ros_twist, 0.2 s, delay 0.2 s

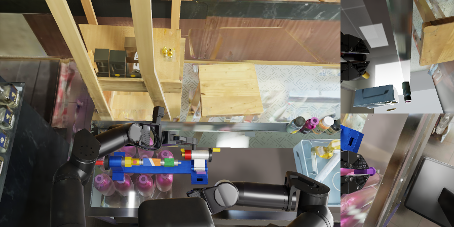R 205 -86 67, 16 7 -98, -41 91 0, 10. L 459 -108 55, 6 -86 -50, -16 -51 85, 16. Camera 52 12 1342, 39 -1 -92, 2 -100 2

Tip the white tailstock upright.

right_twist: {linear: {x: 0.000, y: 0.000, z: 0.000}, angular: {x: 0.00, y: 0.00, z: 0.00}}
right_gripper: {position: 0.000}
left_twist: {linear: {x: -0.036, y: 0.000, z: 0.085}, angular: {x: 0.03, y: -0.59, z: -0.39}}
left_gripper: {position: 0.000}
